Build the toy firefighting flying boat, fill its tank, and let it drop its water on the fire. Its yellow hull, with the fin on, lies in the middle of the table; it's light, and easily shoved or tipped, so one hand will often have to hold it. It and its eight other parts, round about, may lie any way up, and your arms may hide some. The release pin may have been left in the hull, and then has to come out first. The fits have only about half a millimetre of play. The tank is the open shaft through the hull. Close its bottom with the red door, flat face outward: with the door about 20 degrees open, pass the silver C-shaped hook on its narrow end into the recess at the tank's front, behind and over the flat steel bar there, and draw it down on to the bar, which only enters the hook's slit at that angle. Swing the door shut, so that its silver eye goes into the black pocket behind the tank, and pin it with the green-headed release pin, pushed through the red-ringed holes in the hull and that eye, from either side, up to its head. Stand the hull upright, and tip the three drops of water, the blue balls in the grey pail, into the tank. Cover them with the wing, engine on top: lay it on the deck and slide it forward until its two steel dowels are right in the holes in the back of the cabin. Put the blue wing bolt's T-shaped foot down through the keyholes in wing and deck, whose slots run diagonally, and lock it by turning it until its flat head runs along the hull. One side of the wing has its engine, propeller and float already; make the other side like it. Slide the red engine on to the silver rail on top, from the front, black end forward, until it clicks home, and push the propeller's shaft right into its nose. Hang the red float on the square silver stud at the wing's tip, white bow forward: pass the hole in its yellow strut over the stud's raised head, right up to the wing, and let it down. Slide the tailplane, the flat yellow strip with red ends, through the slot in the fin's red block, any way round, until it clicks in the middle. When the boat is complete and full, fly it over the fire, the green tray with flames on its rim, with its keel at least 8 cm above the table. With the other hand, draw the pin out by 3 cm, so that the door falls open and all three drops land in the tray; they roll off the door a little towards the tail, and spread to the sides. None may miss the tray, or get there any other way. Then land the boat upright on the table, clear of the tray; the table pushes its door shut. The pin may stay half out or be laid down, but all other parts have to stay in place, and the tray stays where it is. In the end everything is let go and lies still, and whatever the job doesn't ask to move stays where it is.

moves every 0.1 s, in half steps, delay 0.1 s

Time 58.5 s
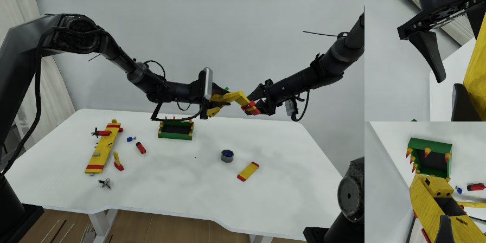C530 R555572397436565541473531409055 L538559390598517513496574432030

R473478542503508510500 L514434528471480478490
R473478542503508508500 L512434529471482478490
R473478540501508508500 L512434529471480478490
R473476542501508510500 L512434531473480477490
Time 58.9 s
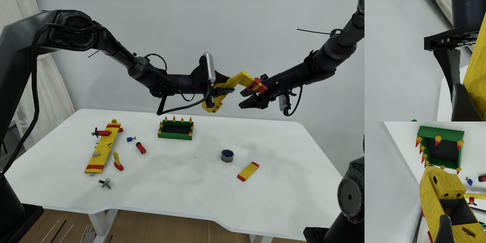C530 R551569402434562543469531410055 L540549395597508521511563423030

R475478540503508510500 L512438529473480479490
R476480535503508508500 L510444527475482481490
R480484531503506506500 L509454521478486485490
R482486529503506506500 L506462517482488486490
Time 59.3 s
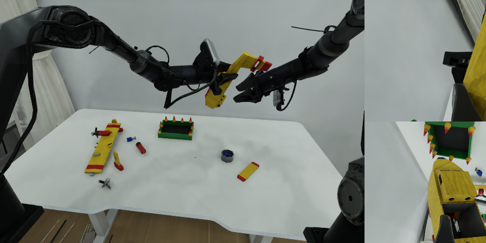C530 R547565406433559545466530411055 L542541399595502530525552418030

R485488526503506506500 L506470513484490488490
R487490524501506504500 L506472511487492490490
R489492524501506504500 L505474509487494492490
R489494522503506504500 L505474507489494491490
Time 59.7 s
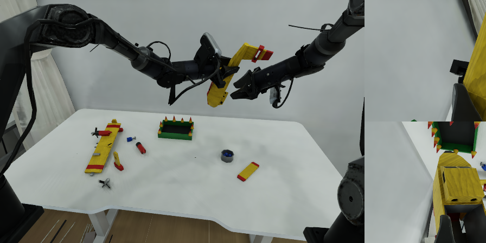C530 R545563408432557546464529411055 L542537402594500534531546416030

R489494522 L505474507489494491490
R489494522 L507474507489494491490
R490494519 L505478505491494493490
R494496517 L504484503493496495490
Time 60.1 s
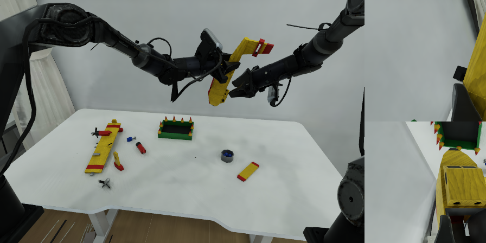C530 R544563409432557547463529412055 L543535403593498537534541416030

R496498515 L504488499495498495490
R496500515 L504490499
R496500515 L504492499
R496500515 L504492497
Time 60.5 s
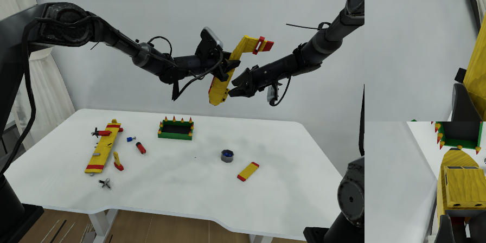C530 R544562409432557547463529412055 L543534403593498538536540416030

R497500510 L504494497
R499500506 L502496498
hold
hold
